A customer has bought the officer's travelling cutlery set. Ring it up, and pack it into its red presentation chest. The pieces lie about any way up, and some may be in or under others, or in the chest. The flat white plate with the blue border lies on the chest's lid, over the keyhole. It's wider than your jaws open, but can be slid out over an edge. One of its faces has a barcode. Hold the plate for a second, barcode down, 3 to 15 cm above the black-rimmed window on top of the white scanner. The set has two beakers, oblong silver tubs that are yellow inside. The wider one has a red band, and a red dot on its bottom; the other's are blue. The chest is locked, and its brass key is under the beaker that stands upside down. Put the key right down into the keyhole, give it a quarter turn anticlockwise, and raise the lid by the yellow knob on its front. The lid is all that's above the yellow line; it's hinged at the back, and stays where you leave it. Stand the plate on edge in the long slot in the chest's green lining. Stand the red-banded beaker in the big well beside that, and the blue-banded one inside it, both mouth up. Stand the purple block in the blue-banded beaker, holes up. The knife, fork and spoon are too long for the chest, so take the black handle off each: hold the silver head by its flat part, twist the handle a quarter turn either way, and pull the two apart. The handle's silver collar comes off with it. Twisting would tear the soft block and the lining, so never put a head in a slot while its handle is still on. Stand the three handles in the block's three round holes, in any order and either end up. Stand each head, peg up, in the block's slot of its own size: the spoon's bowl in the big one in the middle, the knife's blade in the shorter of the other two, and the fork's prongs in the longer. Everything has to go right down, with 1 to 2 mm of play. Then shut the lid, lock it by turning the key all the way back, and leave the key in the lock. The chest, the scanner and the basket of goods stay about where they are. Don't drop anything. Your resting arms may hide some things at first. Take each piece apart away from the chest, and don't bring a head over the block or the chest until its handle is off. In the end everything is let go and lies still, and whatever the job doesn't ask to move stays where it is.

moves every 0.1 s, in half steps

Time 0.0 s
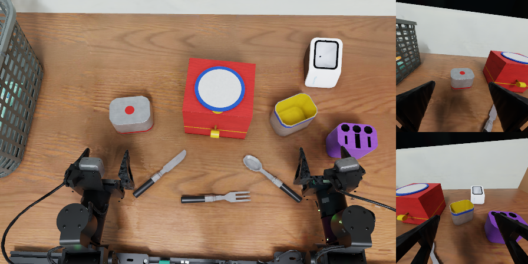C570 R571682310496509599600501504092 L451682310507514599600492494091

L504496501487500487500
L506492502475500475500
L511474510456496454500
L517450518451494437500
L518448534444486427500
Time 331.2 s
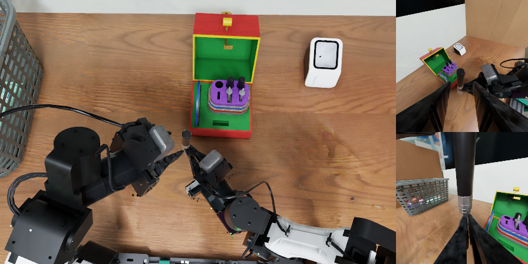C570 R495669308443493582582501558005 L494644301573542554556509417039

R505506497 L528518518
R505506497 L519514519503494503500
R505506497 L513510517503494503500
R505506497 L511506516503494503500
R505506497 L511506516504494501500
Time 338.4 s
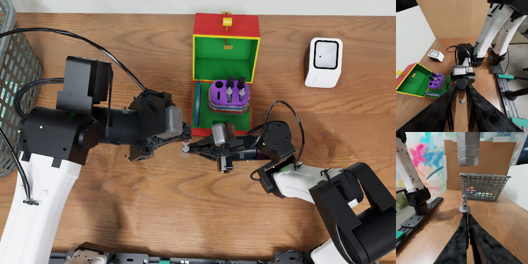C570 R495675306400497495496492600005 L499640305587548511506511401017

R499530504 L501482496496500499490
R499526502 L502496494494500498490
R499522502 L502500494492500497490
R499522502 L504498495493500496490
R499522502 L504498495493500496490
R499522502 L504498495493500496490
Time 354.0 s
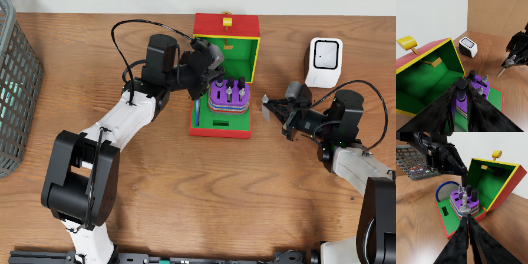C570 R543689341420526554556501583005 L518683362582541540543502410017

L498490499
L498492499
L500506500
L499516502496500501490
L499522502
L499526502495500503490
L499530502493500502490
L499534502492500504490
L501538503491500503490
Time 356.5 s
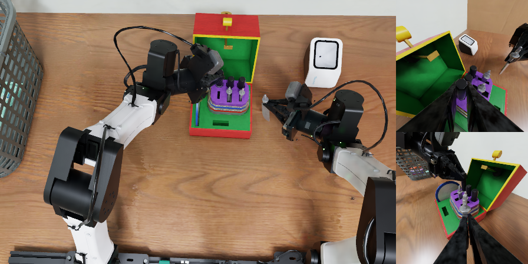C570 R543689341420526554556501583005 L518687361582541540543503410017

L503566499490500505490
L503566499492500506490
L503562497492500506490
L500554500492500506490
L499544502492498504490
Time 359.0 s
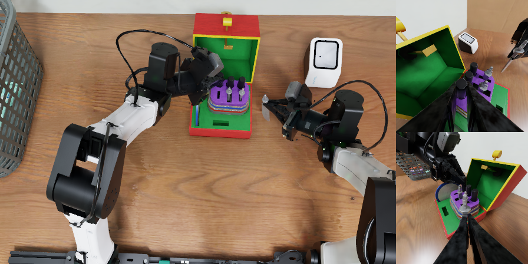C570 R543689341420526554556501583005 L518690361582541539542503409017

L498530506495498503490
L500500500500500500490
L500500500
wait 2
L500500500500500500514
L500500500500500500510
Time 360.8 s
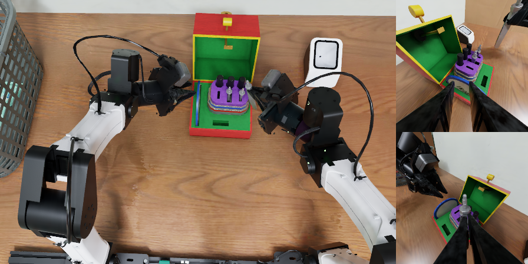C570 R530672343437529572573489568005 L498689351582547533539497408026

R489418547520582517496 L449496445511526493500
R492424554521586518495 L477486463513520494500
R492434561520586517495 L493478477513516494500
R491448558520588517495 L501476484511510493500
R490466547520588522496 L502478488506508494500
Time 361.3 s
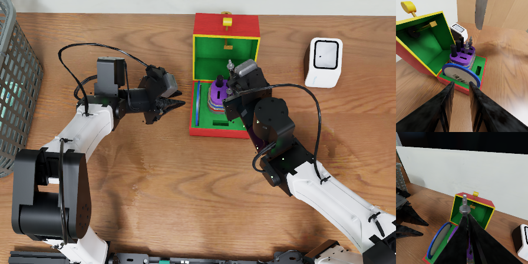C570 R519661350470513594594488532005 L493691346585545528532499405026

R496504532519582525495 L499480491504504495500
R500536525516576528495 L499482491504504495500
R511558518509560524495 L498482493504504495500
R513562513504546518495 L498482493504504495500
R516548510506532515496 L498482493502504494500
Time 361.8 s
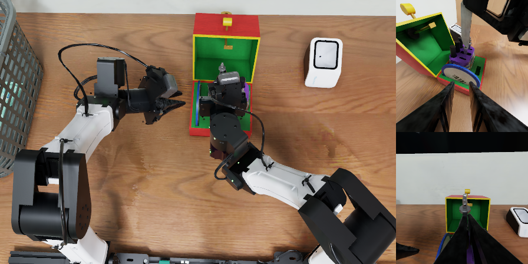C570 R516670353503503600600498497005 L493690346585545527531500405026

R509548505503520509496 L498482493502502494500
R505536504502512507496 L498482493502502494500
R501526503499508504495 L498482493
R500518500 L498482493
R498516499 L498482493
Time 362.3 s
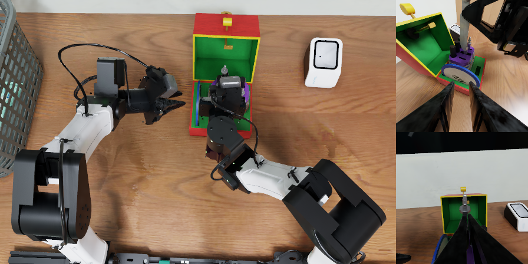C570 R518673354509501600600501491005 L493690346585544527531500405026

R497516501 L498482493
R497516501 L500486494
R496516501 L501492496
R496516501
R497516501
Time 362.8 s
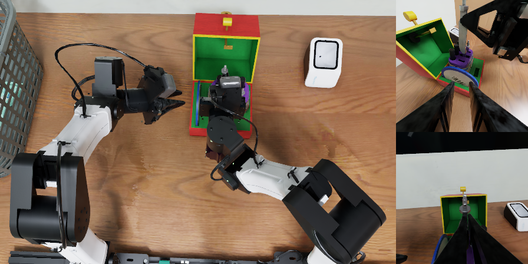C570 R518673354509501600600501491005 L493688345586542527530501404026

R496516501
R496516501
R496516501
R496516501
R496516501
R497512501
R499504502
hold
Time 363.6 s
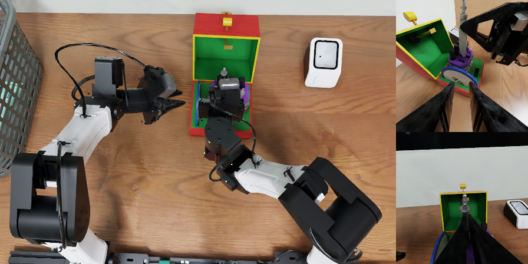C570 R518675354510502600600501490005 L493688345587542527530501404026

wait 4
R497496501
R497496501
R497496501
R497496501
R493500502500498500495
R491506503500494500495
R491504503
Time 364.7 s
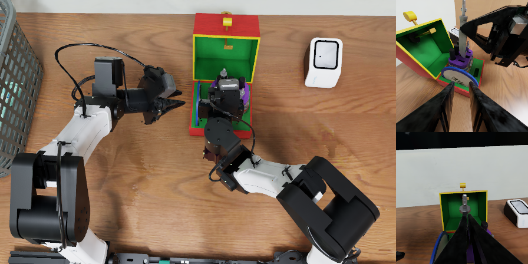C570 R517676354510502599599501490005 L493688345587542527530500405026

R488506504500494500495
R486508504500492500495
R489508503498494499495
R493506502
R495502503
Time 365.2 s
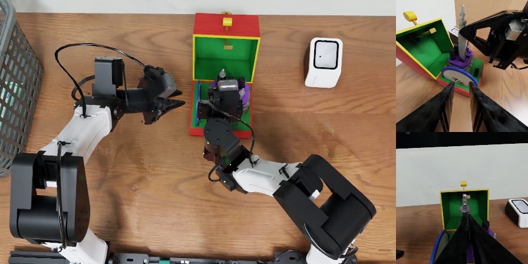C570 R517677354509502600600501491005 L493688345587542527530500405026

R495502503
R495502503
R495502503
R495502503
R497502501
hold
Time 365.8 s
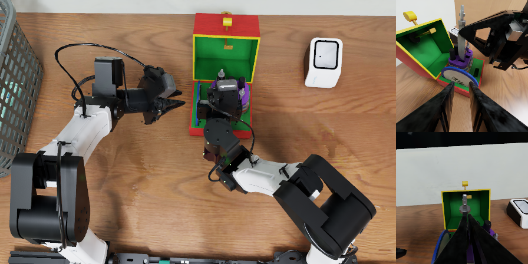C570 R516677354507502600600502492005 L493688345587542527530500405026

hold
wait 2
R502506501
R502510501497502497495
R499516502
R499518502
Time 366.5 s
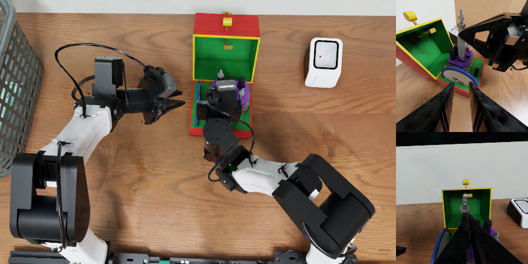C570 R516679354507504600600500493005 L493688345587542527530500405026

R501516503497500497495
R501510503
R499508502
R500514500499502497495
R499516502497502497495
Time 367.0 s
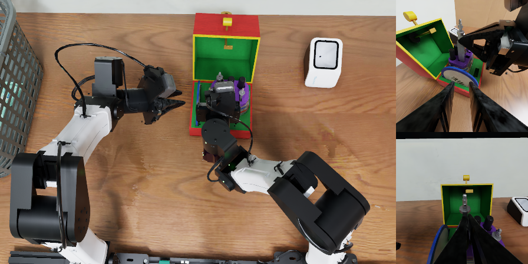C570 R515682354507506600600498493005 L493688345587542527530500405026

R501512503
R501510503
R501512503499500497495
R503514499
R505512497500502500495
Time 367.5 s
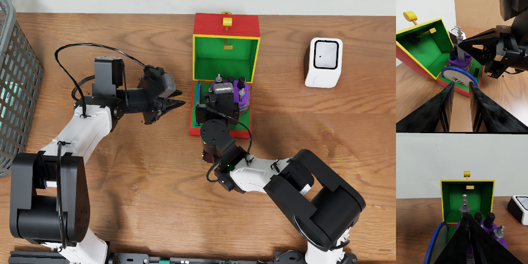C570 R515685354507507600600497493005 L493688345587542527530500405026

R506516496
R508520494
R511520493499502502495
R511524493499502502496
R511528491501502503496
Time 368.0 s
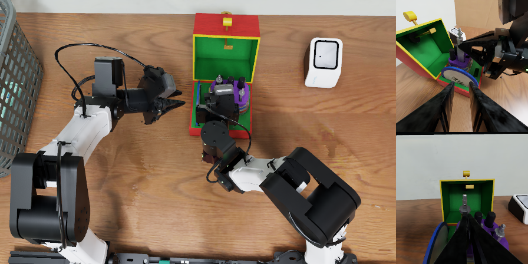C570 R515685355507505600600500493005 L493688345587542527530500405026

R509532491
R509536491
R500500500500500500496
hold
hold
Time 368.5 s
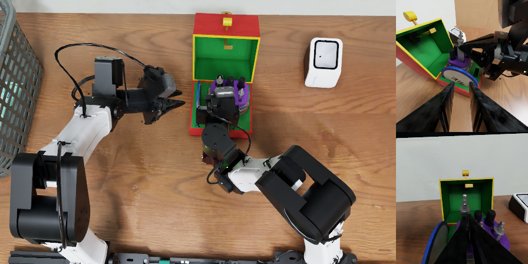C570 R516686354508504600600501492005 L493688345587542527530500405026

R500496500
R500496500
R501492498
R503488499498500499495
R503488499
R503480499
R503480499
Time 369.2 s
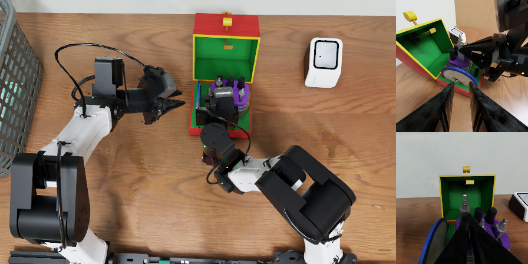C570 R515688354507506600600499493005 L493688345587542527530500405026

R503486499503502503495
R503494499502502501495
R502494501
R502498501
R502502501
R502504501501500498495
R502510501
R501516498
R502522494497502497495
R503528492497502495495
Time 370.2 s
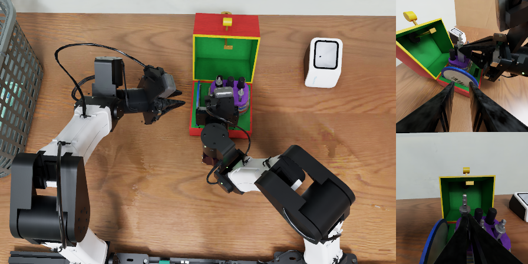C570 R515688354507505600600500493005 L493688345587542527530500405026

R505532491497502495495
R505532491496502494495
R503536491496502494495
R503542491496502494495
R503542491496502494495
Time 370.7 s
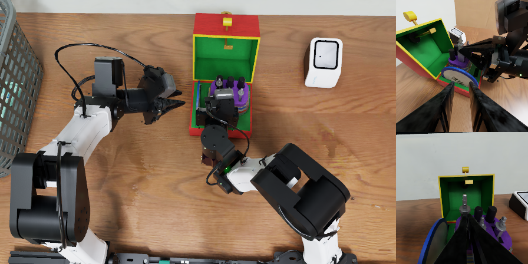C570 R515690354508504600600501492005 L493688345587542527530500405026

R503544491496500494495
R503540491
R504536489
R503540491497502495496
R503544491
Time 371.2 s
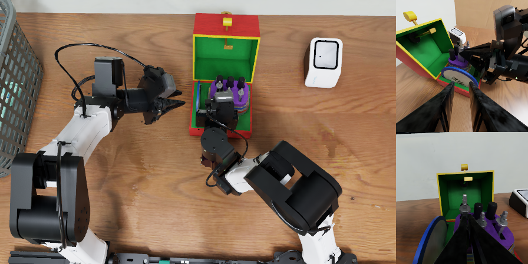C570 R516692354510502600600502490005 L493688345587542527530500405026

R502536494497500495496
R501524498497500497496
R501510498
R501508498
R501508498
R501508498
R501508498
R501508498
R501508498
R501508498
R501508498
R501508498
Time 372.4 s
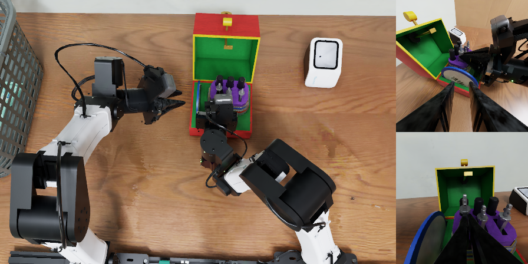C570 R516695354510503599600501490005 L493688345587542527530500405026

R501506498
hold
hold
hold
hold
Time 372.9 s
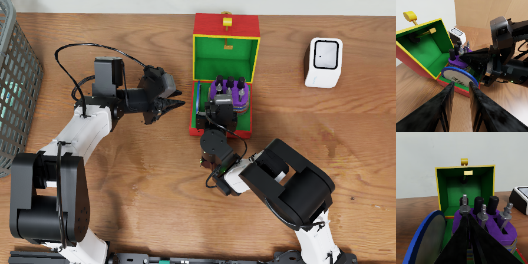C570 R516695354510503599600501490005 L493688345587542527530500405026

hold
R501502498501500498514
R501502498501500498511
R501502498499500497508
hold
hold
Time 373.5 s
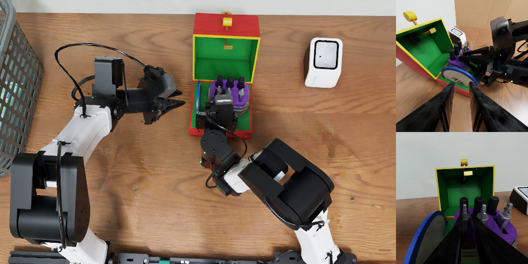C570 R516695354510503599600502490016 L493688345587542527530500405026

hold
R498492474
R497482453
R510446440494500498534
R527404444494502500534
R532374485497504509515
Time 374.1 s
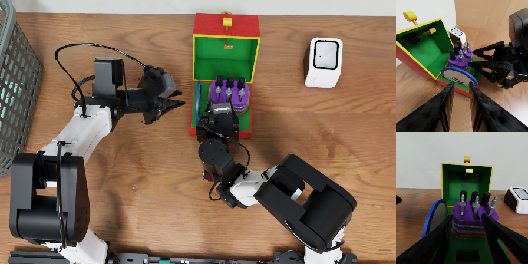C570 R516691345507511599600493494049 L493688345587542527530500405026

R525378521496502513500
R511404554487500513500
R502400581488500517500
R493396590492498523500
R487398590496496524500
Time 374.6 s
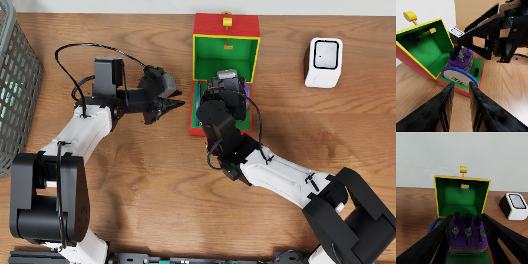C570 R519679356509527596599490494049 L493688345587542527530500405026

R483410587495496521500
R489430589490498518500
R496452587487498515500
R501462580487500515500
R500464557495500515500
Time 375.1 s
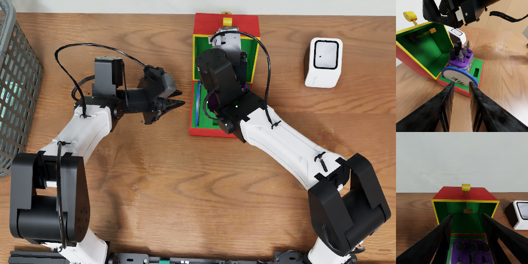C570 R518671371507539592600495495049 L493688345587542527530500405026

R499464548497500514500
R504470546496500511500
R507472549496502511500
R509474543497502509500
R507474536499502508500
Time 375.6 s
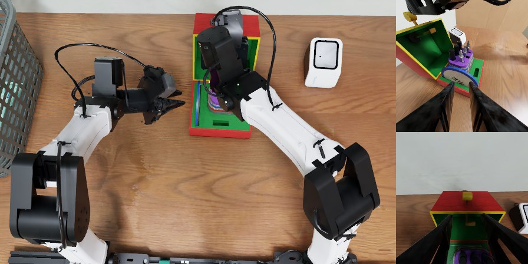C570 R518669378505545589600498495049 L493688345587542527530500405026

R505474529501502509500
R508476526500502506500
R508476526500502506500
R509476530500504506500
R509476530500504506500
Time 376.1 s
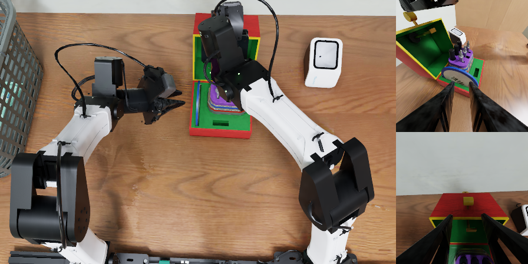C570 R518669382504548587600499496049 L493688345587542527530500405026

R508476526502504507500
R508478520504504506500
R508478513504502506500
R508478513505502504500
R508478513505504504500
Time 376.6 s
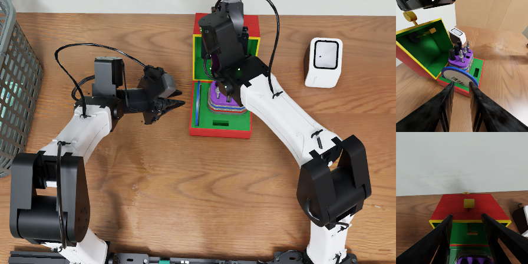C570 R518669383504549587600500496049 L493688345587542527530500405026

R511478512505504504500
R511478512505504504500
R511478512505504504500
R511478512505504504500
R511478512505504504500
R507480511503504503500
R504486508
